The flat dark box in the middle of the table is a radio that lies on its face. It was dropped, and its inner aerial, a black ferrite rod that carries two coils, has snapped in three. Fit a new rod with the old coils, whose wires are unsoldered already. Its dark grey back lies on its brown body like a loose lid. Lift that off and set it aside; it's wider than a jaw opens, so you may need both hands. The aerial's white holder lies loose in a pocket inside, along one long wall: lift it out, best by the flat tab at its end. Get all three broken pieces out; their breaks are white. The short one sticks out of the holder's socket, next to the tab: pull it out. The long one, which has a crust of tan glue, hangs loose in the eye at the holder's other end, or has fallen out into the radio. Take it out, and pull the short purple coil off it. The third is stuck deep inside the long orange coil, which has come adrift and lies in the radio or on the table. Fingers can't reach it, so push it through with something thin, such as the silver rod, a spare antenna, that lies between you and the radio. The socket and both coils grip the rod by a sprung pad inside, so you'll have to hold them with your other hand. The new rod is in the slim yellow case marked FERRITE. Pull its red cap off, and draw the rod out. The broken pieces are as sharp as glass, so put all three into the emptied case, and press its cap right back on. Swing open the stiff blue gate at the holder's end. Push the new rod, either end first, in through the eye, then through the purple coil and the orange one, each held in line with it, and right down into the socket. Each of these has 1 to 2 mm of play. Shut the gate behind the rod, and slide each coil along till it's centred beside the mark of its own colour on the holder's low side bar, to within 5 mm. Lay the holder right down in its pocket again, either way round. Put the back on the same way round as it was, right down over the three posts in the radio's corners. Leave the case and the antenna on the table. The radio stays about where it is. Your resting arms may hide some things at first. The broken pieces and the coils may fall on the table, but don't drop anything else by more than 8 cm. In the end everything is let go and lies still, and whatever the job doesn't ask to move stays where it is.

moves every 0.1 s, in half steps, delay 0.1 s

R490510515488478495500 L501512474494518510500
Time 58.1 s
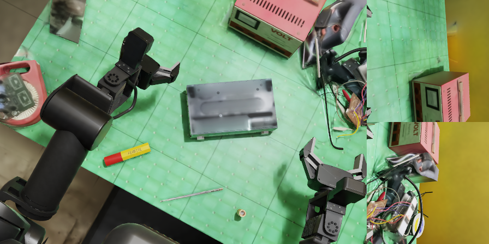C581 R590725276531526591595502467107e539690150 L489726331548557567581501441107e419693224

R479518533477456492500 L505524449489534520500
R483516542472446488500e625484521 L503528436487544526500
R482516545471442486500e628478538 L506530430486548529500e425470570
R482516545471440486500 L504530431486550529493e434464582
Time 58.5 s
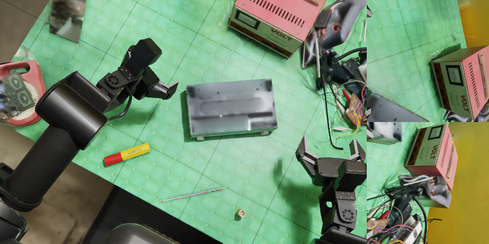C581 R585730281503541591600495499107e554688153 L490732319553570548564504423107e410690231

R483516547471444486500 L502530432486550529493
R484514548471444486470 L503528434486548529481
R484514548471442486470 L505528433486550529485
R487514549473442485460 L505526440488548528481
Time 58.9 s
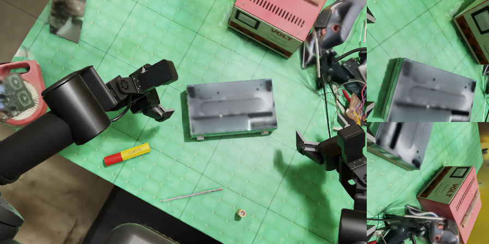C581 R579735289470561574590492543091e573683168 L491739303550584520532503405094e400683247

R485514550474444487465 L501526446490544527489
R485512550474446487460 L501512474495524515493
R482510549474446487471 L502500499500506504500
R494500533486470492485 L500500504
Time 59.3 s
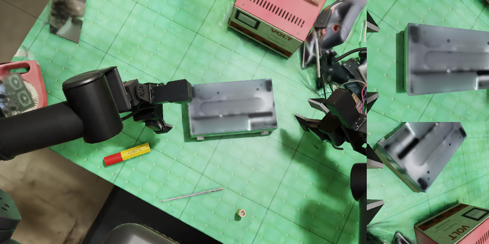C581 R575740296451576542564499577039e581675191 L491743294541591503509500400079e400678259

R503492521498494497500
R504500502
hold
R497498502
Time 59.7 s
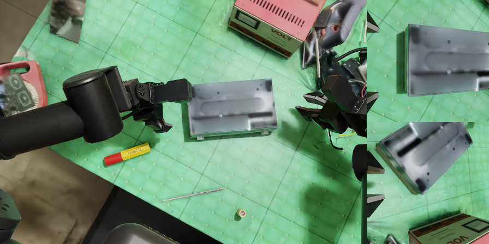C581 R575740299450579535558500582029e581671201 L491743295540592503509500400079e400678260

R497498502
hold
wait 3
R485522502502500503500 L513522499499500503500
R471546502503500505500 L526546501500498507500
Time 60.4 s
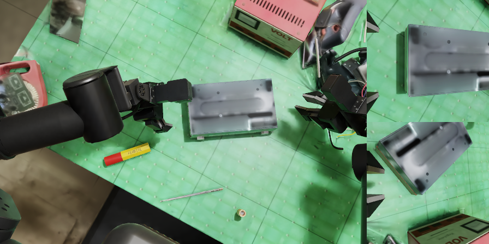C581 R574740300449578536558500582029e580671201 L491744295540592504509500400079e402678260

R462564499502500508479 L537558500500498507500
R461566497502500508479 L539560500500498507500
R468548496501500506479 L534544499
R473530497500500504491 L531524498498500504500
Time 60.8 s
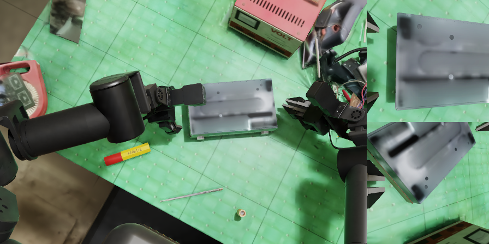C581 R568751300446575538557500582005e575673205 L497755295535594504510500401079e411682260

R477514500 L526510501
R477506497 L527500503
R476502495 L524498502
R477504492 L524498502
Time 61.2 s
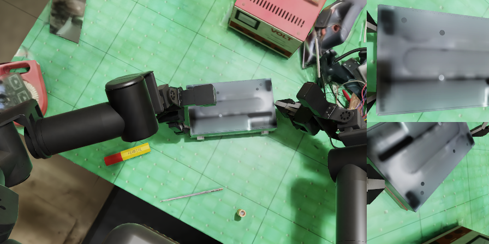C581 R563753301445574539558500582000e573675206 L502758295533594503511500401079e416683261

R477504492 L523494500
R479504491 L522490499501502495500
R479504491 L522488499500502493500
R477506492 L522488499500502493500
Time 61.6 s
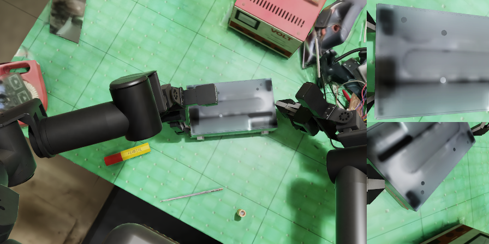C581 R564753301447575540559499581000e573675204 L502759296531595503511499401080e418684262

R477506492 L521488500501502495500
R477504492 L521488500501502495500
R477504492 L521488500501502495500
R477504492499496503500 L521488500501502495500
R478506494499496503500 L521488500501502495500
R477506492500494504500 L521488500501502495500
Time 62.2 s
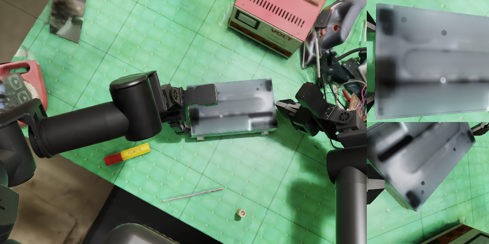C581 R564753301447575540559499581000e573675204 L502759296531595503511499401080e418684262

R478504494500494504500 L521488500501502495500
R476504495 L521488500501502495500
R476504495 L521488500501502495500
R478504494 L521488500501502495500
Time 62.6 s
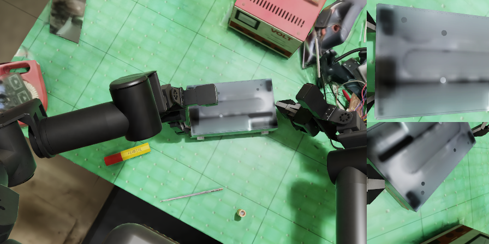C581 R564754301447575540559499581000e573675204 L502759296531595503511499401080e418684262

R478488494 L521474500501504495500
R476474495 L521460500501504495500
R478466494 L521450504502504492500
R480466493 L521448504502504492500
R478480494 L520462502501502495500
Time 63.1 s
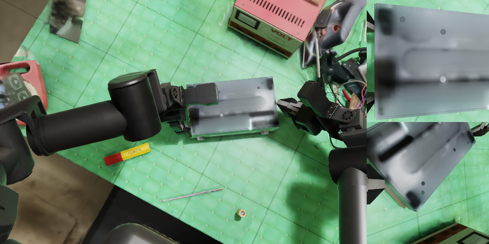C581 R564748301447575539558499581000e575676201 L502754295531595503510499401080e417683263

R479496496 L522476501501502495500
R478504494 L521484500501502495500
R478504494 L522486501501502495500
R478502494 L520486502501502495500
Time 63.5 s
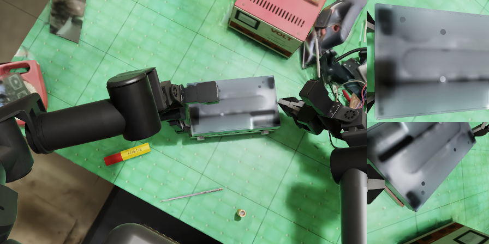C581 R564746301447575540559499581000e576676200 L502752295531595503510499401080e417682264

R478502494 L519486501500502493500
R478502494 L519486501500502493500
R478502494 L520486502501502495500
R478502494 L520486502501502495500
R476502495 L519488501501502495500
R476502495 L519488501501502495500
R478502494 L519488501501502495500
R478502494 L519488501501502495500
R442500492498504504500 L484488516501510495500
R407500491498512504500 L451490531501518495500
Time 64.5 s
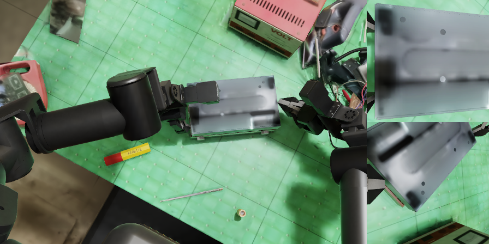C581 R563747301448575540560499580000e575676199 L501752296532595502509499400080e415681264

R384498490501514506500 L430492538501520497500
R383498489501514506500 L429490536501520497500
R380498488501512506500 L430492535500522496500
R378496489500512507500 L429494536500522496500
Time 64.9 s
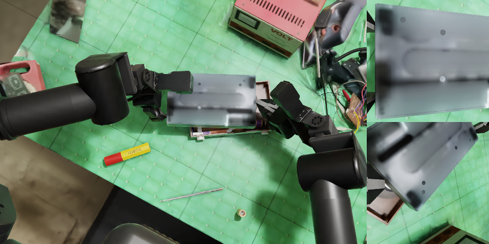C581 R548747300455576547571498571000e569683192 L486751304532595498496499400080e402672269

R377494490500514507500 L429496534501520497500
R376492493502514508500 L431496533501520497500
R373494492502512508500 L430496531501522497500
R372494490500512507500e441518494 L432496530499522498500
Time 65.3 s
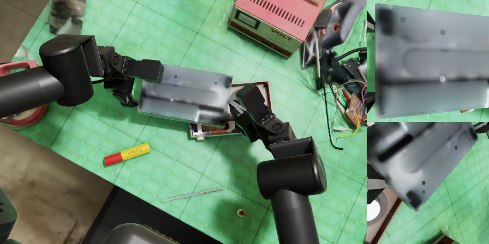C581 R530747299462576553580498560000e558688189 L470752312532595494482500402080e391663270

R373490492500512507500e442514499 L434498529498520497500
R375488495502512508500 L436498530498520497500
R372488495502514508500 L436498530499520498500
R374490494501514506500 L438498529498522497500
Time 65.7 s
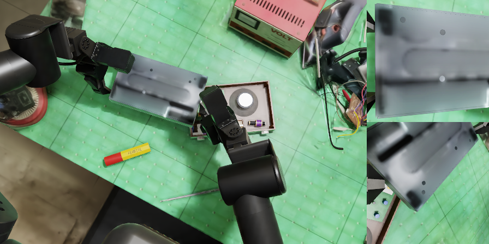C581 R511747299470576558588497548000e546691188 L453752320531595490468500405080e386656271

R375490495501514509500e451500512 L441500529498522497500
R377492494501514509500e491494528 L442500528498520497500
R407502498503506505500 L467512519498514497500
R432514502502502503500 L487526514500510496500
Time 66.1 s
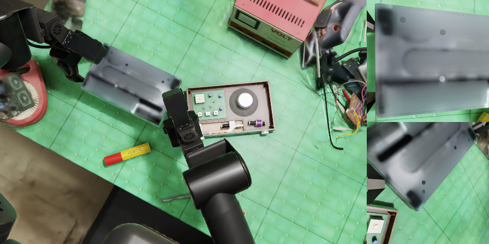C581 R492747298477575562593499536000e537692190 L437753327528595485456499410080e386655272

R457534497 L510540501499506494500
R469538502502496503500 L520546498499502494500
R477538500500496504500 L527542494499502494500
R477530500500496504500 L527536494499502494500
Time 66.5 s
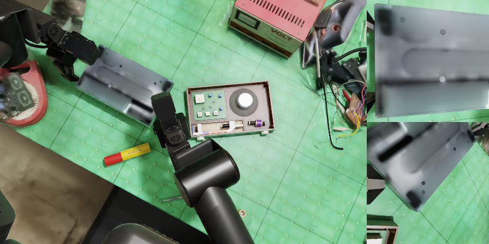C581 R487755298479575562594498534000e538691193 L434761328527595485453499412080e391659273

R477518500501496506500e512494516 L528526496499502494500
R477512500501498506500e513494515 L529518495499502494500
R480502502 L532506496499502494500
R479494500 L531502494499502494500
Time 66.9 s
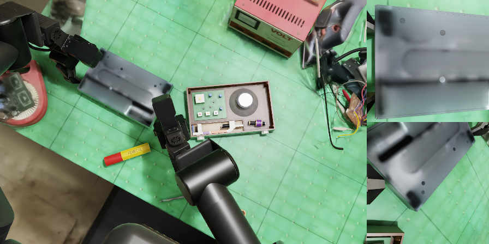C581 R487761298478575562594499534000e540690196 L433766329527595484453499412080e396663274

R479492500500496504500 L528500493499502494500
R478492499500496504500 L528500493499504494500
R478492499501496506500 L528500493499504494500
R478492499501498506500 L527498491499502494500
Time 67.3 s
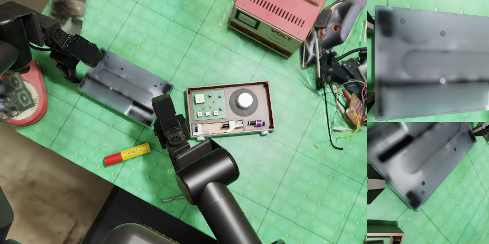C581 R487761298478575562594498535000e540690196 L434766329527595484453499412080e396663274

R478490499 L527498491499502494500
R478490499 L527498491499502494500
R477490500 L527498491499502494500
R477490500 L527498491499502494500
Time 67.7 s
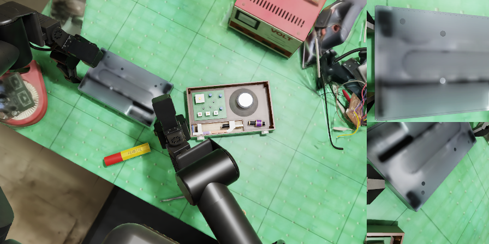C581 R487761298479575562594498535000e540690196 L434767329527595484453499412080e396663274

R477490500 L527498491499502494500
R477490500 L527498491499502494500
R477490500 L527498491499504494500
R491490501501498506500 L513498490499504494500
R504488502501498506500 L499496489499502494500
R512476505 L490492490
R516466507e533494506 L479488491
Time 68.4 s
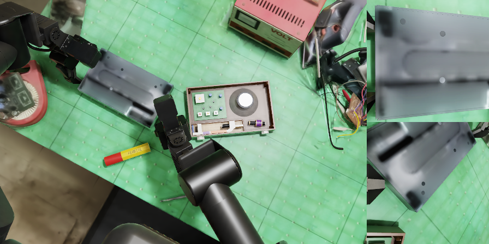C581 R487760298476575562593500536000e542690196 L434766328529594484453500412079e395662274

R519448496e540494502 L486458492
R522432490 L495428491
R539450455483498491514 L522440462501492502500
R565480424466500485509 L544466431501482506500
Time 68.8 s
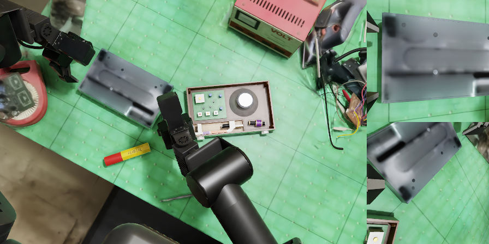C581 R490749295476577560593501536001e548689195 L433756327530594485455501411079e387656272

R579496409461500483515 L564490394498480508500
R581502400459500484509 L575498381498478508500
R584506397459502484514e521496493 L579502376497476506500
R580506399460502486510e557480511 L583500379499476505500
